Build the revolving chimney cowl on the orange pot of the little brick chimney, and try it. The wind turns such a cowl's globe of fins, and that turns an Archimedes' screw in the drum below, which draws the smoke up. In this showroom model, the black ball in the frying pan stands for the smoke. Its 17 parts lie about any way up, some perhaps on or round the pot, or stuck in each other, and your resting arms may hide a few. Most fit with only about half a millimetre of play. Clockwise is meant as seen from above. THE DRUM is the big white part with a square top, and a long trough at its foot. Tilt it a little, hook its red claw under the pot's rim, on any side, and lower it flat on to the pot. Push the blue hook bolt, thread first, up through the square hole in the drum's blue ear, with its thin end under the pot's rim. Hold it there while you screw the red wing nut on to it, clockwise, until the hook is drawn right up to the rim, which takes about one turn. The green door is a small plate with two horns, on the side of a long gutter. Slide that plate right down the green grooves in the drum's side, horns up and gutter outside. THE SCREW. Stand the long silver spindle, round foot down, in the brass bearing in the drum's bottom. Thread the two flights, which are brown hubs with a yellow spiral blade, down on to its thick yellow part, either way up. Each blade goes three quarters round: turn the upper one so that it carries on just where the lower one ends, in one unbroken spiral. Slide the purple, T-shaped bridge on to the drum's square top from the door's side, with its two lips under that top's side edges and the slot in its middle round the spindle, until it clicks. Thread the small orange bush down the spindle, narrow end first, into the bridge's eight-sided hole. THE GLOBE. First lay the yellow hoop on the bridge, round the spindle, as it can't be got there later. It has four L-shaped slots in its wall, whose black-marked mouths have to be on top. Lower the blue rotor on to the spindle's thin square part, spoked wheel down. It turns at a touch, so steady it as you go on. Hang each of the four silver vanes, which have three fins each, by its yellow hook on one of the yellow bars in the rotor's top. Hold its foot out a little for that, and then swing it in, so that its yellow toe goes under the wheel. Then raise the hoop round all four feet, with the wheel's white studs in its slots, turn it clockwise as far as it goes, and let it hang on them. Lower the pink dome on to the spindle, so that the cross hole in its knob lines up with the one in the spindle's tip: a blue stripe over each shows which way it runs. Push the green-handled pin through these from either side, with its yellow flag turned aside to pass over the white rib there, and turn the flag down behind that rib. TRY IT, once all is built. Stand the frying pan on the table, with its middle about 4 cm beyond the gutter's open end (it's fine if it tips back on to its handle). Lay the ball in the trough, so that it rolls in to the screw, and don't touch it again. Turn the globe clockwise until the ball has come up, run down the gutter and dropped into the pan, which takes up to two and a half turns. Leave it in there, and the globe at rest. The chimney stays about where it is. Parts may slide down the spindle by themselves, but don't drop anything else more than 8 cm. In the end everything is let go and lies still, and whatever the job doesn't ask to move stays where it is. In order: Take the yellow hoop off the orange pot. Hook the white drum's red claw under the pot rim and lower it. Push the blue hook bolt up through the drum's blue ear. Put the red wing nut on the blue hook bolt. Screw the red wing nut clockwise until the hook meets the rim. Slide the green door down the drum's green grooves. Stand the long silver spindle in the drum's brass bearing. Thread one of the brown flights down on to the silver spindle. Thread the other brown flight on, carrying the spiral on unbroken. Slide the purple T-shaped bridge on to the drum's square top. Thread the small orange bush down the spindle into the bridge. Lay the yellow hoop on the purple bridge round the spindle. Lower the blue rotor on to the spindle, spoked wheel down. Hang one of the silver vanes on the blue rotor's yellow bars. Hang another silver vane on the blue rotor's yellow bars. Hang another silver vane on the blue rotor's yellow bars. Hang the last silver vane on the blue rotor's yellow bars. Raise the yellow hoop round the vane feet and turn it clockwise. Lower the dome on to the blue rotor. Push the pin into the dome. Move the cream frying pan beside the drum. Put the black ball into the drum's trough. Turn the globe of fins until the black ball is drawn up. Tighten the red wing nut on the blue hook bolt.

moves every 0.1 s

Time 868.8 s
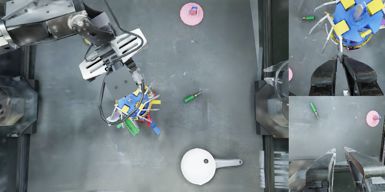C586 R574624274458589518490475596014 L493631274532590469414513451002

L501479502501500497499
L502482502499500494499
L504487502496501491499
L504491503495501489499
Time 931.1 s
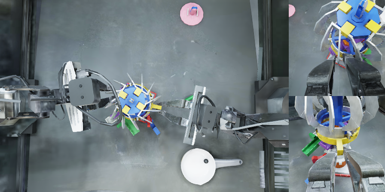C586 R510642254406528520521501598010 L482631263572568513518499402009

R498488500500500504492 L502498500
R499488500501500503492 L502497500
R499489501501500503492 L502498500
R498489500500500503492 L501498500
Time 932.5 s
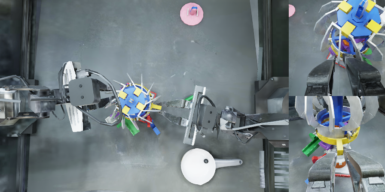C586 R510642254406528520521500598010 L482631263572568513518499402009

R498489500500500503492 L502497500
R499489500500500503492 L502497500
R499489501500500503492 L502498500
R498489500501500503492 L502497500
R498489500501500503492 L502497500
R498490501500500503492 L502497500
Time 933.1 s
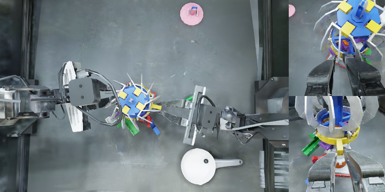C586 R510642254406528520521501598010 L482631263572568513518499402009

R497491503500501504492 L502498500
R497489502500501503492 L502498500
R498489501 L502498499
R498490501 L502498499
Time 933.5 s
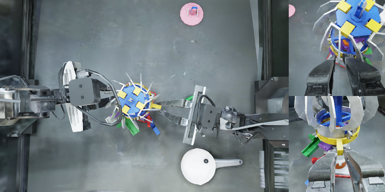C586 R509641254406527521522501598010 L482631263572568513518499402009

R499490500 L502498500
R498489500 L502498500
R499490500 L502498500
R498490500 L502497500
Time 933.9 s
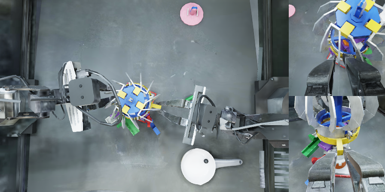C586 R509641254406528521522501597010 L482631263572568513518499402009

R498490501 L502498499
R498490500 L502498500
R498489501501500503492 L502498500
R498490500 L501498500
R499490500 L502498500
R498490500 L502498500
R498490500 L502498500
R498490500 L502498500
R498490500 L502498500
R498489500501499503492 L502498499
R498490501 L502498499
R498490500 L502497500
R499491501 L502498499
R499490501 L502498499
R499490501 L502498500
R499491501 L502498500
R499491501 L502498500
R499490501 L502498500
R499491501 L502498500
R499490501 L501498500
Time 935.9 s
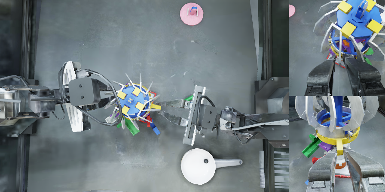C586 R509641254406527521521500598010 L482631263572568513518499402009

R499491499500502503492 L502498500
R498493497500504502492 L502498500
R498494497500506502492 L502498500
R497494497500507502492
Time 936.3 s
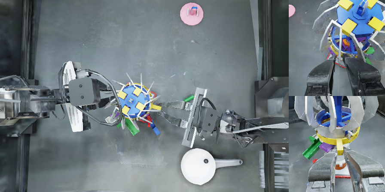C586 R509640253407526525526501596010 L482631263572568513518499402009

R498497497500506502492 L502498500
R498497497500506501492 L501498500
R497496498500506501492 L502498500
R497496498500506501492 L502498500
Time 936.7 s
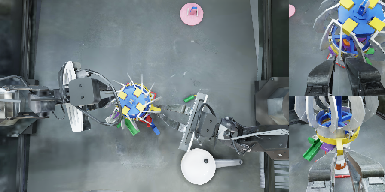C586 R509640252409526531533501594010 L482631263572568513518499402009

R498497497500506501492 L502498500
R498497498500506501492 L502497500
R497496498500506502492 L502498500
R498497498500506501492
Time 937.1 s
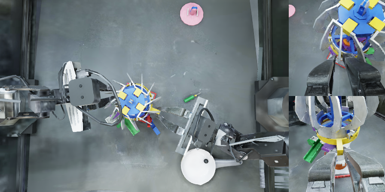C586 R509640251411526538539502592010 L482631263572568513518499402009

R497496497501506501492 L501498500
R497497497501506501492 L501498500
R497497498501506501492 L501498500
R497497498500506501492 L501498500
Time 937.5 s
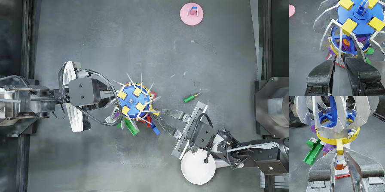C586 R508640250414526543545502589010 L482631263572568513518499402009

R497497498500506501492
R498497497501506501492
R497497497501506500492 L501499499
R498497497501505500492
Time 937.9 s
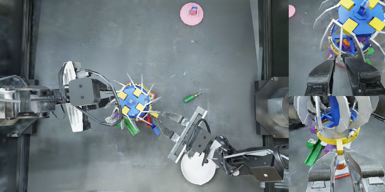C586 R508640249417526549552502586010 L482631263572568513518499402009

R498497498500505501492
R497497498500506501492
R497497498500506501492
R497497498501505500492
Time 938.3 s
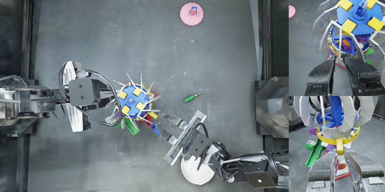C586 R507640249421526556558503581010 L482631263572568513518499402009

R497497498501505500492
R498497498501506500492
R497496498501506501492
R497496497501505501492
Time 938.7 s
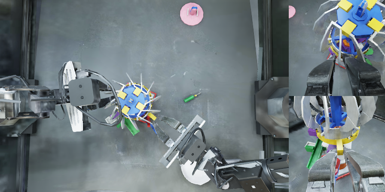C586 R506640248425527560563503577010 L483631263572568513518499402009

R497496498501505501492
R497496498501505500492
R498497498501506500492
R498497498500506500492
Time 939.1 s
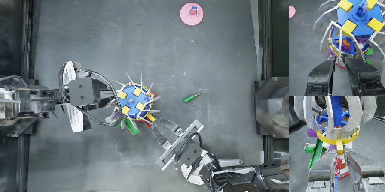C586 R506640247429527565568502573010 L483631263572568513518499402009

R498497499501503501492
R499497500
R499497500
R499496500
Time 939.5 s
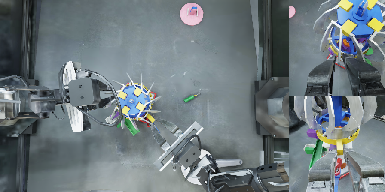C586 R506640247431526568570502571010 L483631263572568513518499402009

R499496501
R499496500
R499496501
R499496500
R499496501
R499497500
R500497500
R499497500
R499496500
R499497500
R499497500
R499497500
R499498500
R499497499
R499497500
R499497500
R499497500
R499498500
R499498500
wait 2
R499498500
R500501501
R501504504501498499492
R501506503502497499492
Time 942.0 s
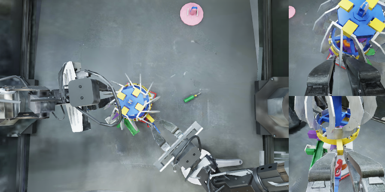C586 R505640246430525567570502572010 L483631263572568513518499402009

R502508504502497499492
R504506505500495500492
R505505505500493500492
R505504505499492500492
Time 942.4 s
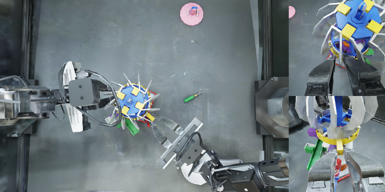C586 R505641248426523563565501576010 L483631263572568513518499402009

R506504505500491499492
R506505505500491499492
R506505505500491498492
R506504506499491499492
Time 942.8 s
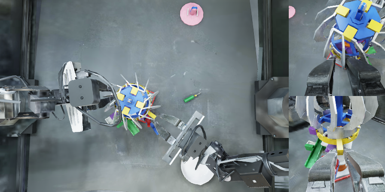C586 R506642249419523555556501583010 L483631263572568513518499402009

R506504505499491499492
R506504505500491499492
R506505506500491498492
R506504505500491498492
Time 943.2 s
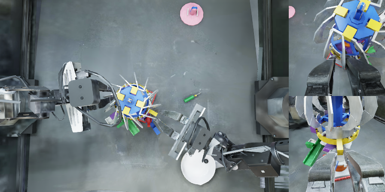C586 R507642250414523545547501588010 L483631263572568513518499402009

R506504505500491498492
R506505505500491499492
R505505504500491499492
R506505504500491498492
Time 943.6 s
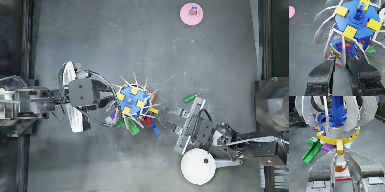C586 R508642252409523536537500593010 L483631263572568513518499402009

R506505505500491498492
R506504506500491498492
R505505505500491498492 L501500500
R506505505500491498492
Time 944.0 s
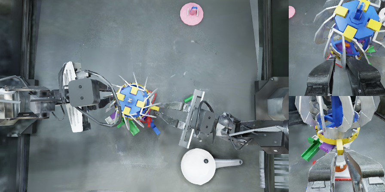C586 R508642254406523526526500596010 L483631263572568513518499402009

R506506504500491498492
R505507503500494498492
R505510503500498498492
R504511502
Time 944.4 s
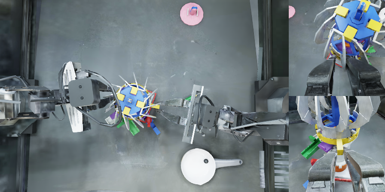C586 R508642254404522519520500598010 L483631263572568513518499402009

R504513501
R504513501
R505512501500501497492
R505511502499501497492
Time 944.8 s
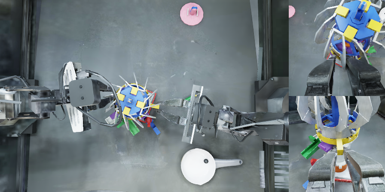C586 R508642254404522519519499598010 L483631263572568513518499402009

R505511502499501497492
R505511501499501497492
R505510501499501497492
R505510502499501497492
R505511501500501497492 L501498500
R505511501499501497492
R505511502499501497492
R505510502499501497492
R505511502499501497492
R505510502499501497492
R505510502499501497492
R505511501499501497492
R505511502499501497492
R505511502499501497492
R505511502499501497492
R505511502499501497492
R505511501500501497492
R505511502499501497492
R505510502499501497492
R505510501499501497492
R505511502499501497492
R505510502499501497492
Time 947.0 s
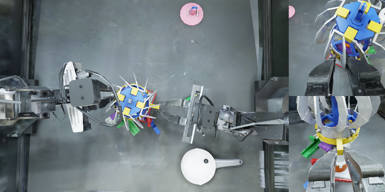C586 R508642254404522519519499598010 L483631263572568513518499402009

R506509503499500496492
R507508504498498495492
R508507505498496495492
R509506504498495495492
